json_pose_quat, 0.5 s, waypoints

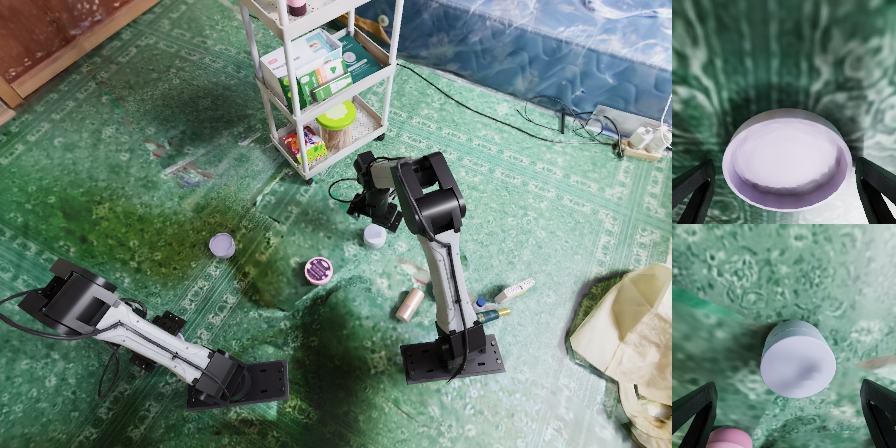R 401 -131 87, 0 0 -100, -54 -84 0, 98. L 141 458 15, -1 -1 -100, 84 -55 -1, 97. Camera -114 14 1070, 47 -3 -88, -11 -99 -2
{"right": {"position": [0.401, -0.131, 0.087], "rotation": [0.002, 0.960, -0.280, -0.001], "gripper": 0.098}, "left": {"position": [0.141, 0.458, 0.015], "rotation": [0.002, 0.880, 0.475, -0.009], "gripper": 0.097}}

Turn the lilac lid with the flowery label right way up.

{"right": {"position": [0.420, -0.120, 0.093], "rotation": [-0.008, 0.958, -0.286, 0.027]}, "left": {"rotation": [0.002, 0.879, 0.477, -0.009], "gripper": 0.098}}
